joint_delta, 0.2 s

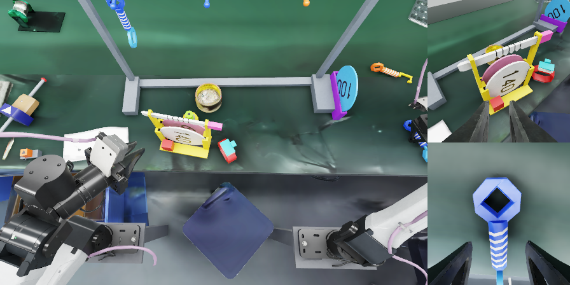R joints -41 130 100 -65 9 -52, 298 -597 26, -16 -6 -98, 22 -98 2, 53. L joints -18 22 21 -26 19 10, 202 191 188, 71 -56 -43, -62 -78 -1, 20. Camera 55 3 715, 30 2 -95, 2 -100 -2

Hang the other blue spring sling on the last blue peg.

R497514501506496491501
